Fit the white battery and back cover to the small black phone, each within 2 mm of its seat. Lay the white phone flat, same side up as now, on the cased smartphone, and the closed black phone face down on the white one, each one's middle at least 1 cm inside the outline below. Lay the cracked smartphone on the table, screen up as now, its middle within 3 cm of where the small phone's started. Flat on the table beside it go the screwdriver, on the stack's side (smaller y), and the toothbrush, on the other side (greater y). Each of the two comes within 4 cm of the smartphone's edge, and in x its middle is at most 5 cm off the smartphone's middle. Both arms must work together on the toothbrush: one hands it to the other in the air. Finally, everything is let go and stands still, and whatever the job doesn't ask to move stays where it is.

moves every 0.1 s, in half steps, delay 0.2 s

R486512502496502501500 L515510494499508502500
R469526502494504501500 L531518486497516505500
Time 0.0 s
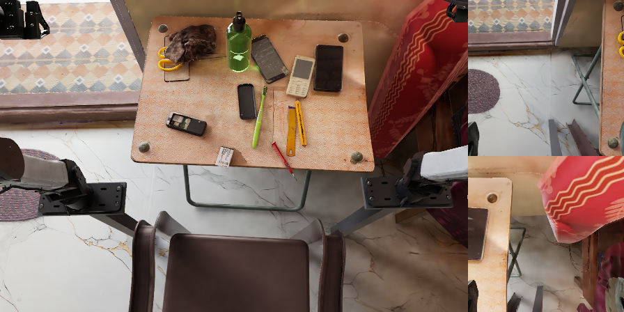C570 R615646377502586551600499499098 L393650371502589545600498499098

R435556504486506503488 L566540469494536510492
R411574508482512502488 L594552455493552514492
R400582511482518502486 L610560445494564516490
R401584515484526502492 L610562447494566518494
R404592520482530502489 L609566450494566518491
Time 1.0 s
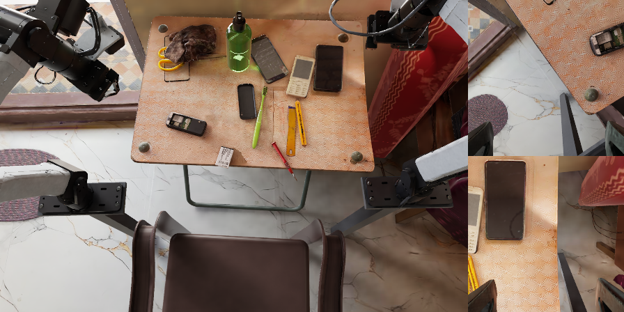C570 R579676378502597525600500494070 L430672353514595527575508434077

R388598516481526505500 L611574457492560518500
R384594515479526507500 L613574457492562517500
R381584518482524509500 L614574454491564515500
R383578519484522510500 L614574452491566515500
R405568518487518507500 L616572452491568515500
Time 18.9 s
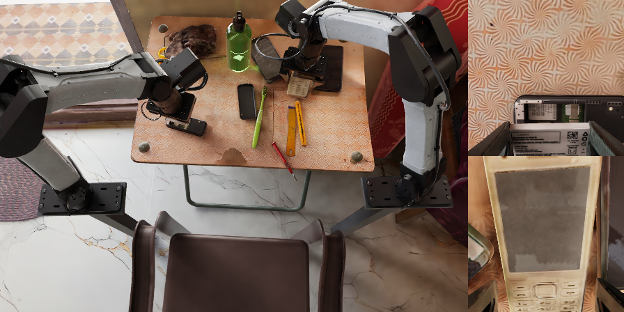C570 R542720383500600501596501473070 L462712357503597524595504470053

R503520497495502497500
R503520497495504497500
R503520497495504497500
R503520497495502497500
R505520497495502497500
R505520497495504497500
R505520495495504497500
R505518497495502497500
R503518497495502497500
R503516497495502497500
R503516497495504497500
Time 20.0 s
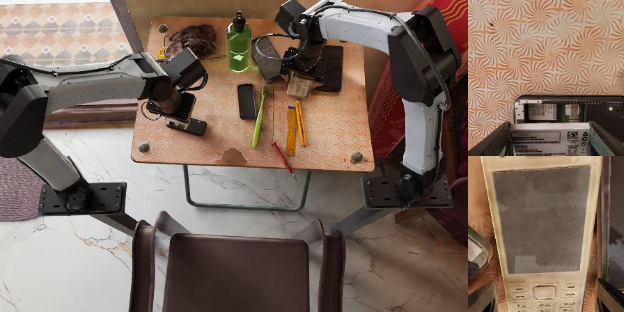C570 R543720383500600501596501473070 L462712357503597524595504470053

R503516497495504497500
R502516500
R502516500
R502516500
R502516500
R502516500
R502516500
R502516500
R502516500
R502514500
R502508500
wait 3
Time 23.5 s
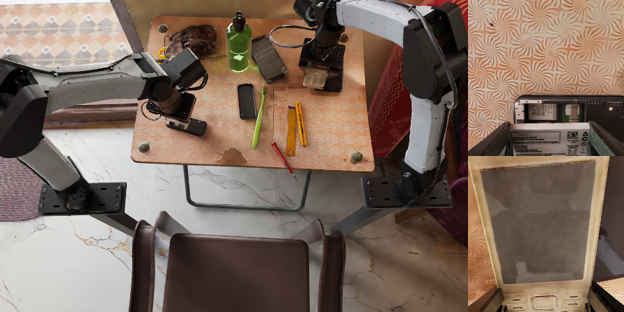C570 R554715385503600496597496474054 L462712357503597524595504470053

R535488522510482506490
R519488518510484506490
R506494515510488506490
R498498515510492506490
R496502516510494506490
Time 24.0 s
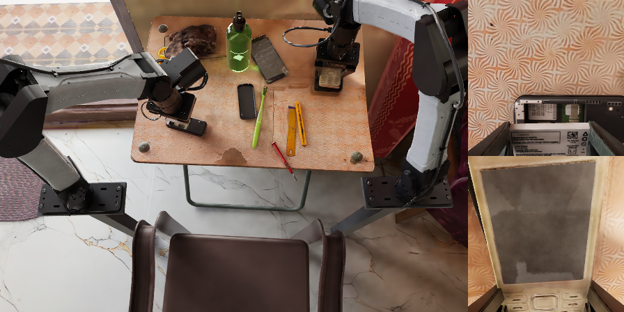C570 R563717386503600495598496481054 L462712357503597524595504470053

R495502514507496504490
R497506513507496502490
R499510511505496503490
R499512511
R500516506
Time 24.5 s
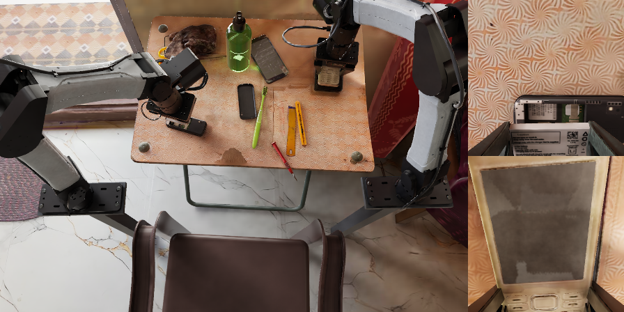C570 R562717388501600498598498483054 L462712357503597524595504470053

R501516504
R502512501
R502508501
R501504504
R501504504
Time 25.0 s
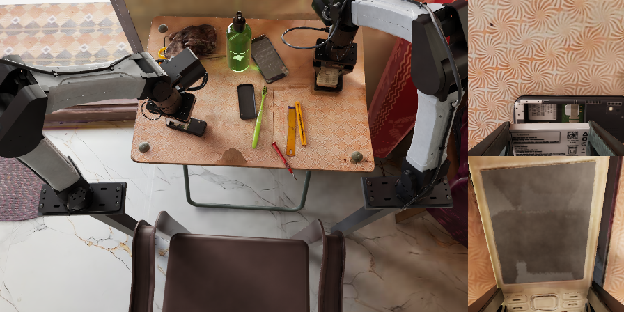C570 R562719389501600499599499483054 L462712357503597524595504470053

R501504504
R501502504
R503502503
R503502503
hold
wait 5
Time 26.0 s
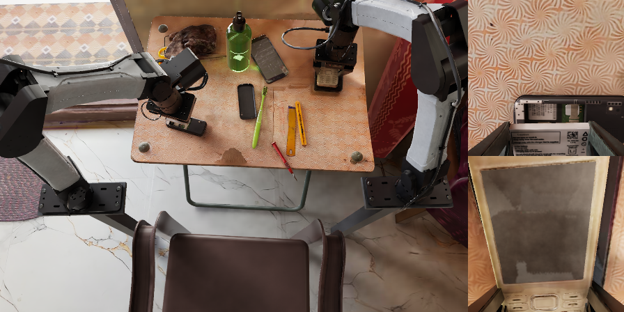C570 R562720389501600499599499484054 L462712357503597524595504470053

hold
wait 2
L500502502502500500490
L500508502
L501518504504500499490
L502528508506502499490
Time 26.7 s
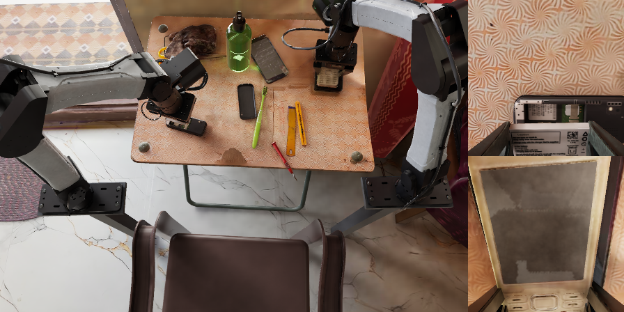C570 R562720389501600499599499485054 L462713357503597524595504470053

L502532510508502498490
L505532511508502498490
L504532509
L504532509
L503534505
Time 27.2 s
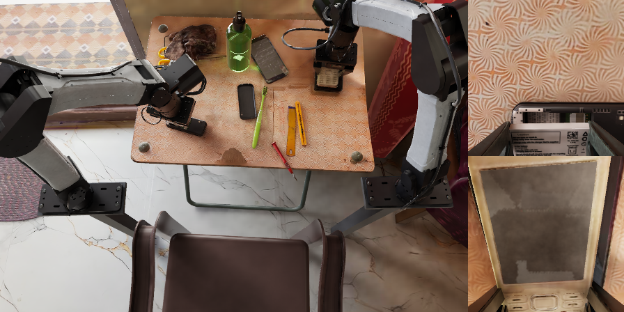C570 R562720389501600499599499485054 L461716357505596527595504470052

L501536504
L500532502
L498530500
L501528496
L502526491495502503490
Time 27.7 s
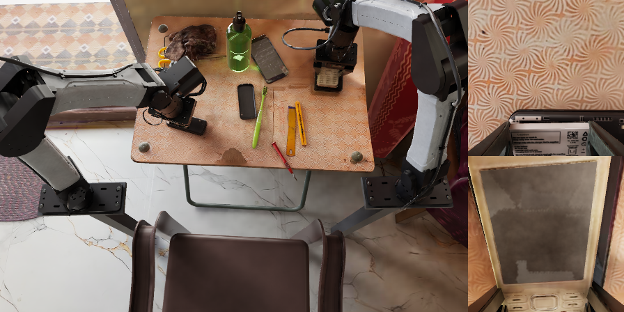C570 R562720389501600499599499485054 L462718358506595530595503470052

L503524489495502503490
L507524486495500503490
L510524481495500503490
L513522478495500503490
L513522476492500502490
L511522477492498502490
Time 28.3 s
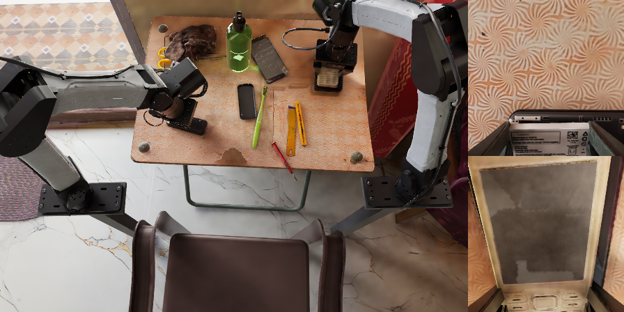C570 R562720389501600498599499485054 L463718358505595531595505469052

L504520476492498502490
L502520475492498502490
L497520474490498502490
L494522475492498502490
L492524477492498502490
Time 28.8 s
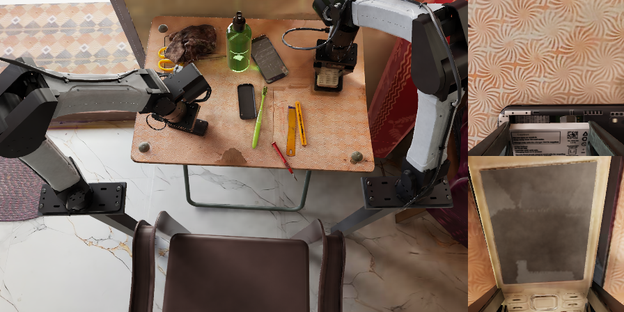C570 R562720389501600498599499485054 L464718356505595531595505468052

L494520477492498502490
L492520475486500503490
L491518473484500504490
L491518471479500505490
L489518474477500506490
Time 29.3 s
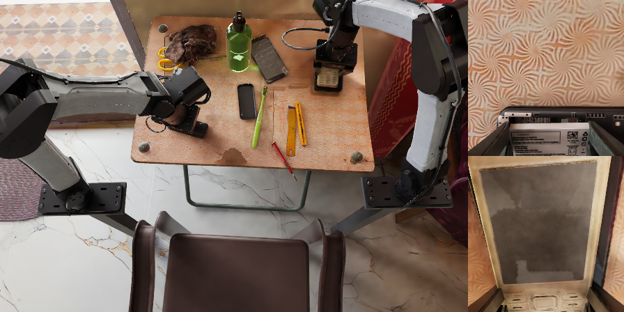C570 R562720389501600499599499485054 L464719355506595531595504469053

L489518474473500507490
L492520475475500508490
L491524480475500508490
L490524478475502508490
L490524478477502508490
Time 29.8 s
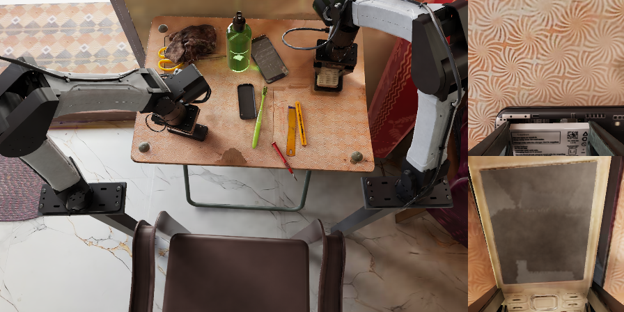C570 R562720389501600499599499485054 L464719353506597523595502469052

L490524478482502509490
L488524478484502508490
L489522480485502508490
L489522480485502508490
L488522478485502508490
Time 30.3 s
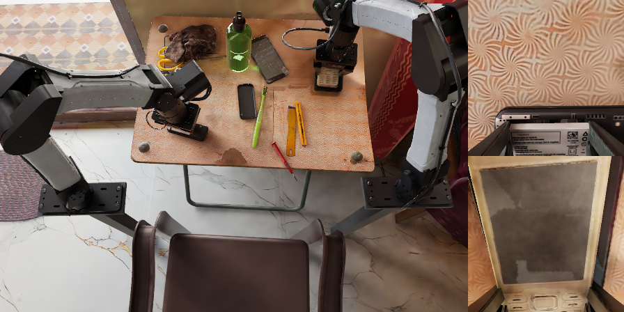C570 R562720389500600499599499485054 L464719353506598520595501469052

L500500500500500500490
hold
hold
L499502496
L499502496
L497502497
L499502496
L499502496
L497502497
L497502497
L499502496
L499502496
L499502496
L499502496
L497502497
L497502497
L499502496
L499502496
L499502496
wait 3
R500500498 L500500498
R500502500 L500498498
R500502500502502500519 L500498498498500500514
R500502500502502500519 L500498498498500500515
R500500500500502500513 L501498498498500500511
R496498499
R494498500
R494498500
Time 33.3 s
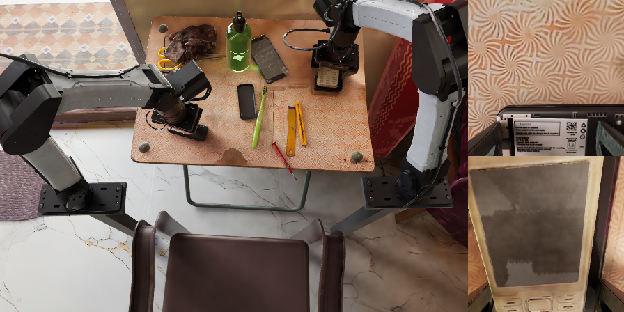C570 R563720389501600499599499484071 L464719352506598519595501469066

R496498499
R496498499
R494478500 L500482502
R494460500 L503464503
R492440500502500501500 L501450504503506497500
R488420503 L498440500505510495500
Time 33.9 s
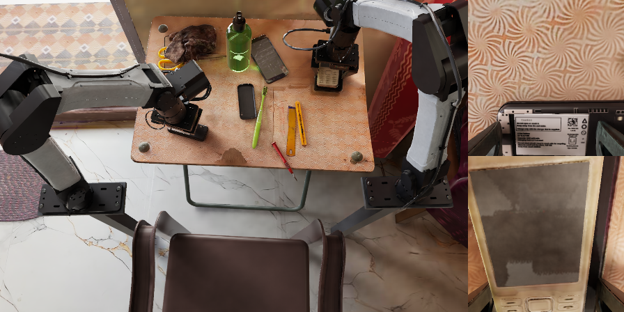C570 R563720389501600498599499484071 L464719352505598518595501469066

R467416498513498503500 L482444494510530489500
R446416491521494501500 L473450490513546486500
R409432476533490500494 L456464482518568481500
R379448469541488500494 L453478479521584478500
R363464465550490502493 L458482480525596475500
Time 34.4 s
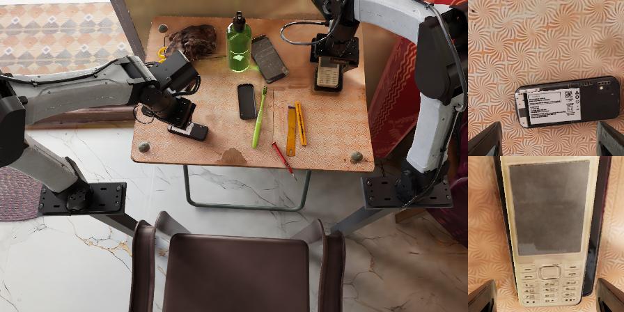C570 R559712388502600502599498487070 L461708351513597521590497457066

R358474470554492503500 L469480483526600473500
R358476478559496504500 L482480484528600472500
R354472486562496507500 L485482481528598472500
R359478490560498508500 L496494484523584478500
R364488493557498506500 L505504486520568481500
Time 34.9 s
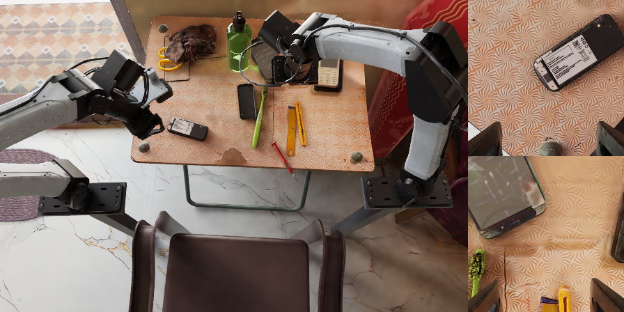C570 R532709377501596528600497504063 L448704347536591520559495419066

R388498508547502507500 L516520492513548486500
R407500515539504509500 L522528498510532489500
R437506526529508509500 L522518507508520490500
R452512531521508509500 L519510510506512490500
R467504525515508509500 L517500508506508490500
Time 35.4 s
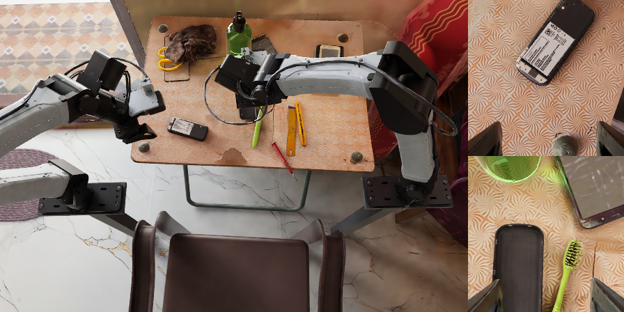C570 R511713372499586551599495512063 L447707345547588512531497405066

R474492519511506510500 L514500507504504493500
R475480515511506510500 L512502505504504493500
R476478512509504510500 L509502504504504493500
R478480512509504510500 L509502504502502493500
R480480511508504508500 L509502502503502495500
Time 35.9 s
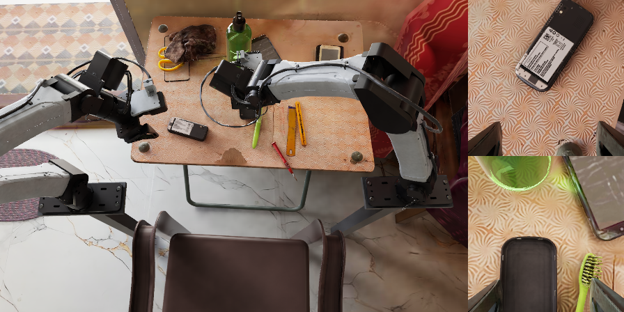C570 R509717374499584555599495510063 L448707346548587512528498404066

R480482509508504508500 L509502502503502495500
R481482507508504506500 L509502502502502493500
R483482506508504506500 L507502504503502495500
R484482508508504506500 L507502502503502495500
R484482508506504507500 L509502502503502495500
R484482508506504507500 L509502502503502495500
R484482508506504507500 L507502504503502495500
R483482506506504507500 L507502504503502495500
R483482506506504507500 L507502504502502493500
R485484506506504507500 L509502502502502493500
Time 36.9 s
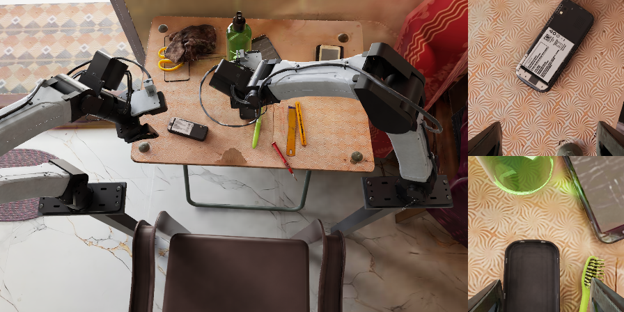C570 R508716375498583556599496510063 L448707346548587513528498404066

R487488507505504505500 L509502502503502495500
R489488507505504505500 L509502502503502495500
R489488507505504505500 L509502502503502495500
R487488505505504505500 L507502504503502495500
R487488505505504505500 L507502504503502495500
R487488505505504505500 L507502502
R489488505505504505500 L506502500
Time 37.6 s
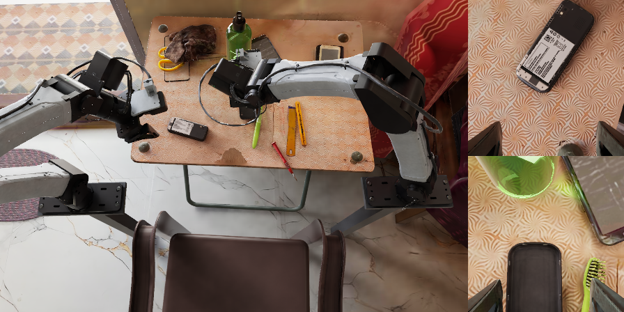C570 R508716375498583556600496509063 L448707346549586513528499404066

R489488505505502505500 L506504500
R490492502 L506504500
R490494502 L506502500
R492494502 L504502501
R492494502 L504502501
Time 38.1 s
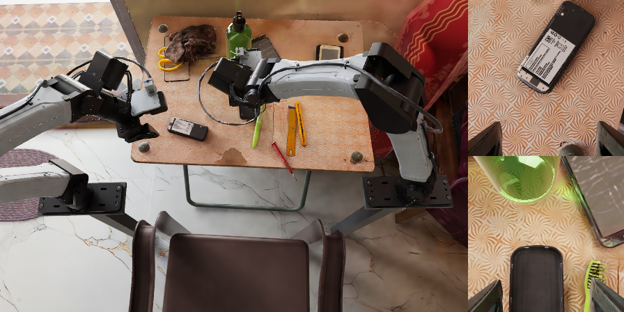C570 R507715375497582557600497508063 L448707346549586513528499404066

R492494502 L506502500
R492496502 L506502500
R490498502 L506502500
R488504503 L506502500
R489510505 L506502500
R487518505 L506502500
R487522505 L506502500
R489526505 L506502500
R491528504 L506502500
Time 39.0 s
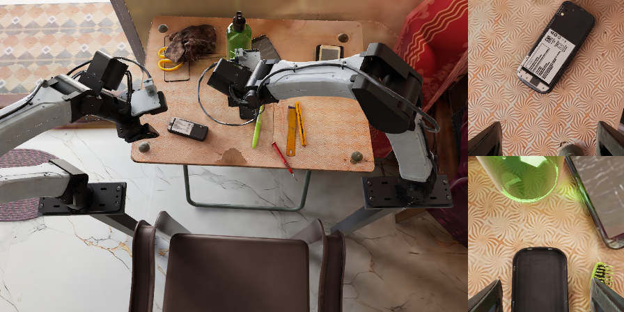C570 R506717376497582557600498508063 L448707346549586513528499404066

R494528501 L506502500
R500530498 L506502500
R505530495
R509530494
R507524494
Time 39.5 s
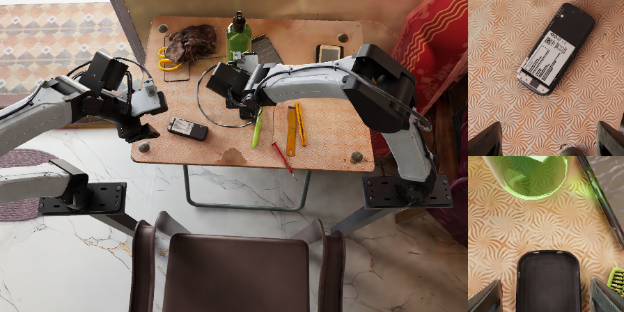C570 R505721376496581558600499508063 L448707346550586513528499404066

R505518495
R503514497500502498495
R505514495499502496495
R505514495499502496494
R505514495499500496494
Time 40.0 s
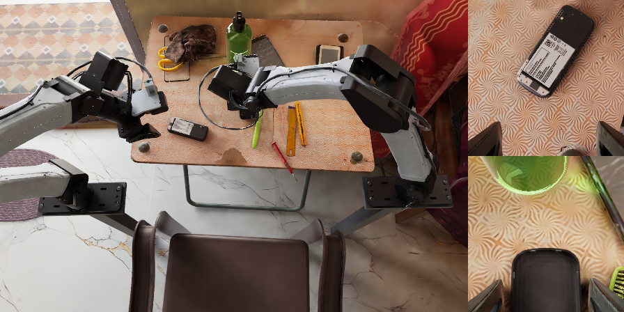C570 R505722376495581558600500508060 L449707346550585513527499404066

R505514495499500496494
R504514493499500496494
R506514492499500494494
R506514492499500494494
R506514492499500494494
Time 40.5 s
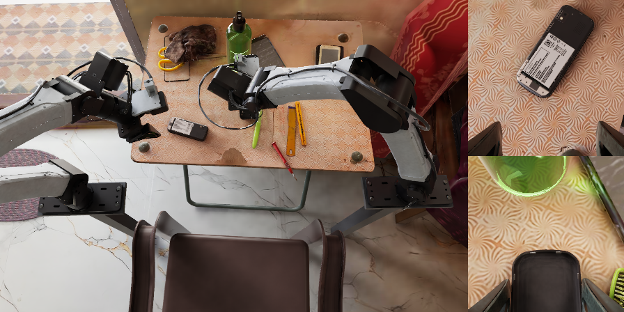C570 R505722377495581559600500507050 L449707346550585513527499404066

R506514492497500495494
R506514492497500495494
R506514492497500497495
R506514492497500497495
R506504492497500495507 L508494500507506496500
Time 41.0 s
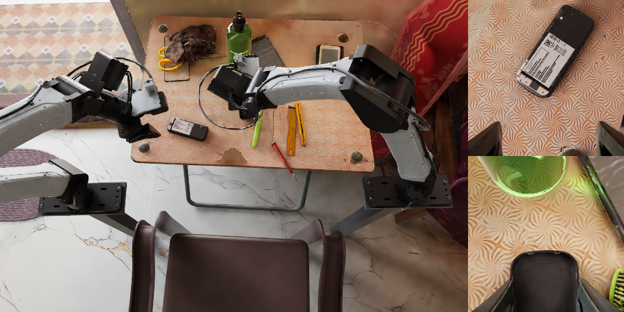C570 R505722377496580559600500507045 L449707346550585513527499404066

R506494492 L516486500517510494500
R506472492 L539470498540522486500
R504448493 L558452500561534478500
R499428488498498509500 L570438507576538473500
R494408485499498521500 L574432516583538471500
R491394473498498548500 L578426522587538470500
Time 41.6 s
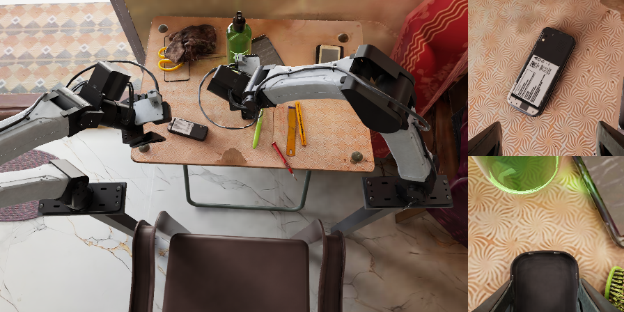C570 R507721376499582558600496507045 L454705343559579519513514402066

R490390461495498569500 L580422523589540467500
R483394451493498593500 L583414524592540464500
R469396450493498609500 L586406523593540462500
R459396451493498617500 L587402519595540461500
R449390453494498621500 L587396517597542459500
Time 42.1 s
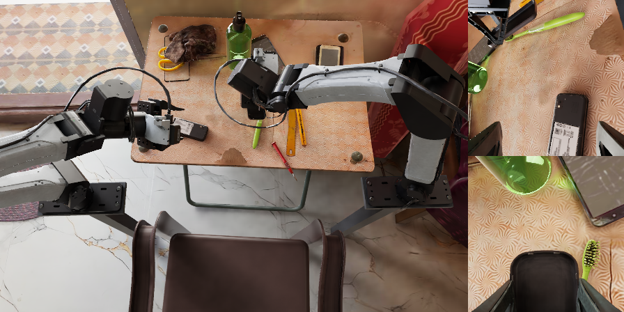C570 R511709369478580556597523506045 L468698342578556529491556418066

R445380456494496623500 L587392509596544455500
R446372458497496625500 L587386503597548453500
R450364459497496625500 L583388495593546454500
R454358456499494624500 L577388493590544455500
R459350451501494626500 L564398494574536458500
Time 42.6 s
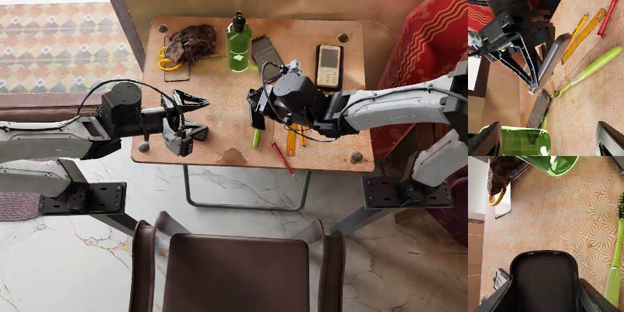C570 R510702360438557553568573500045 L483691343593529524484589458066

R466344449501494626500 L553408497560528462500
R472364464502494598500 L537438499542516471500
R483390482505496569500 L525464502528508479500
R490406494506498546500 L517470504516504483500
R497430495506498532500 L514466505513502486500
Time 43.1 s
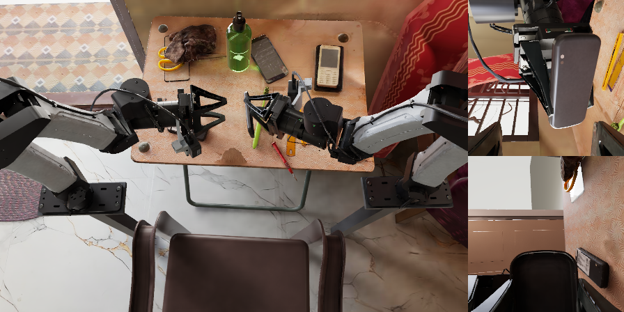C570 R505690352417518552519598496045 L493684343599509510492599492066

R498452492505496519500 L510462506509500487500
R498460492506496515500 L510468506508498490500
R498464490505494513500 L508472506506498490500
R498466490505494513500 L508474506506498490500
R498466490505494513500 L508474506504498491500
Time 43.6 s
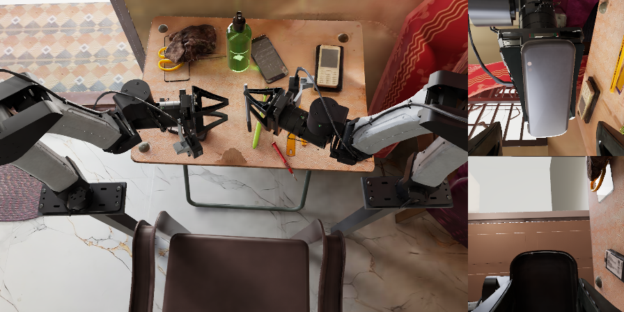C570 R505684352416508553508600497045 L494683342599505509495600496066

R498466490505494513500 L508478506502498493500
R498468490505494511500 L508480506502498493500
R498470490505494511500 L508480506502498493500
R498470490505494511500 L508480506502498493500
R498470490505494511500 L508480506502498493500
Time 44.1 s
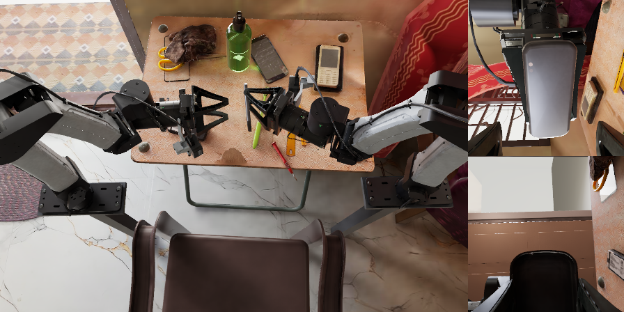C570 R504684352416507553507600497045 L494682342600504509496600497066

R498470490505494511500 L508480506502498493500
R498472490505494511500 L506482507
R498474492504496509500 L504488507
R498480492502496508500 L501494506
R498484492501496506500 L501498506
R498486492501496504500 L501498506
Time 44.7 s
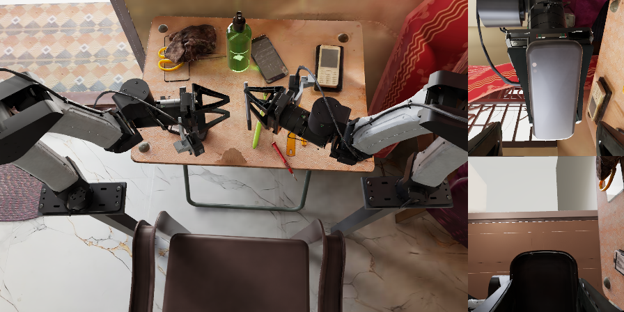C570 R504682352416504553504600498045 L495680342600501508499600499066

R498486492 L501498504
R498488492 L499498504
R498486492 L499498504
R498486492 L499498504
R498486492 L499498504
R498488492 L499498504
R498486492 L499498504
R499486494 L503498503
R499488494 L507500502
R499488494 L517500502500502500500
R499486494 L525502502
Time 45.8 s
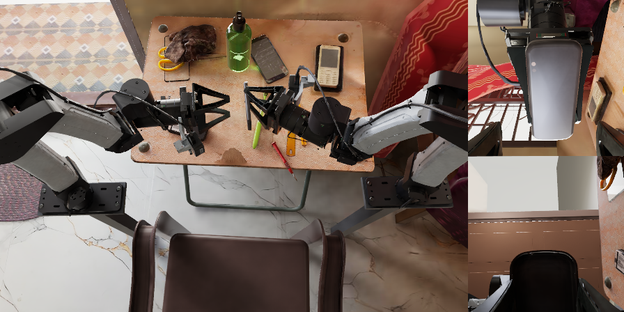C570 R504682352415504553504600498045 L495680343600501509499600499066

R499486494 L531504500500506500500
R499488494 L531506500
R499488494 L529506501
R499486494 L529504499500504498500
R499488494 L527500499
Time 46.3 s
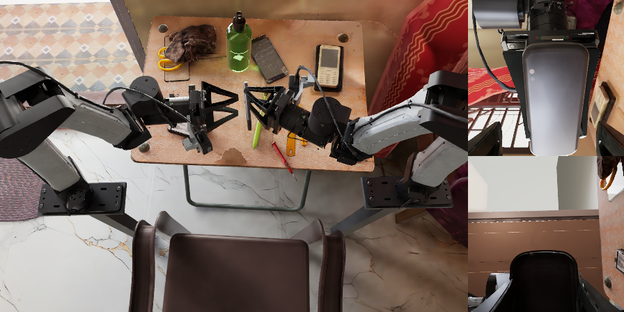C570 R504682352415504553504600498045 L500680343600501506499600499066

R499488494 L525502502
R499486494 L517500502
R499486494 L513500501
R499488494 L507502502
R500488494 L504504501
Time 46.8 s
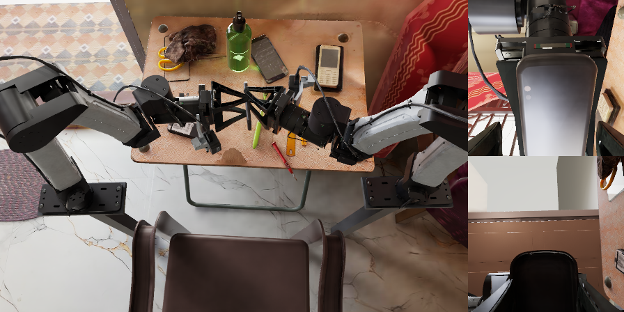C570 R504682352415504553504600498045 L505680343600500504500600499066

R499488494 L504504501500498502495
R499488494 L502504501500498502495
R499488494 L502504501500498502494
R499486494 L502504501500500502494
R499488494 L502504500500500502494
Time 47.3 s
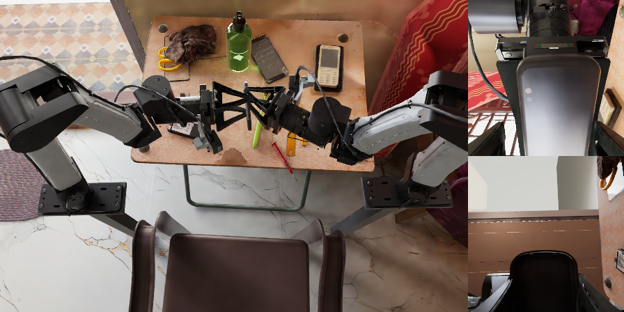C570 R504682352415504553504600498045 L505680343600500505500600499061

R499488494 L502504500500500502494
R499490494 L502504500500500502494
R499492494 L502504500500500502494
R499492494 L502502500500500500494
R499494494 L502502500500500500494
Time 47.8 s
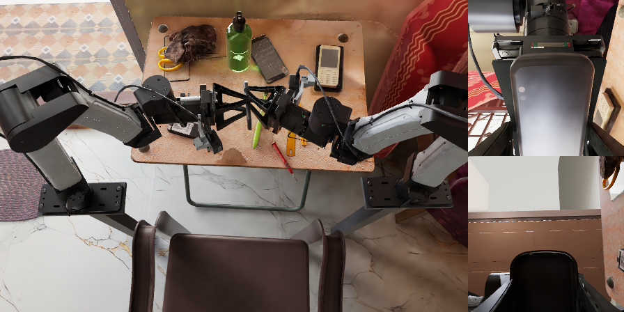C570 R504681352415503553503600498045 L506680343600500505500600498050

R499496496 L502500500500500500494
R499496496 L502500500500500500494
R499496494 L502500500500500500495
R499496494 L502500500500500500495
R499496496502498500521 L502500500500500500507
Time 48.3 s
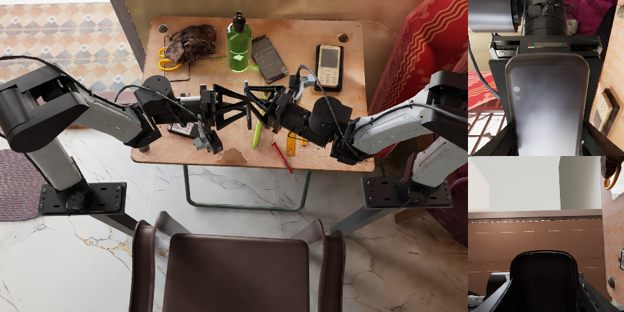C570 R504681352415503553502600499045 L506680343600500505500600498045

R499496496502498500521
R499496496502498500512
R499496496
R499496496
R499496496
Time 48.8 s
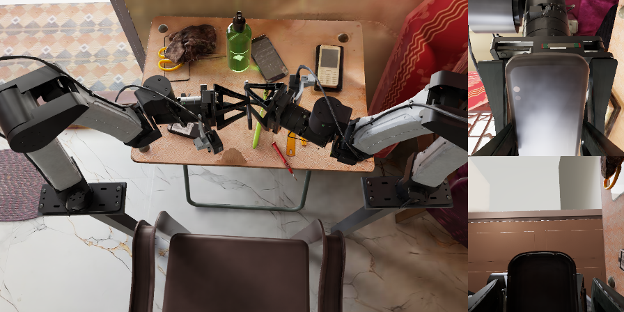C570 R504681352415503553502600499065 L506680343600500505500600498045

R508496492 L494502501
R517498487 L490502501
R537502476 L475502500
R552504470 L462504497
R554506470506494490500 L451506496496496507500
R549506473513490484500 L447500495492492510500
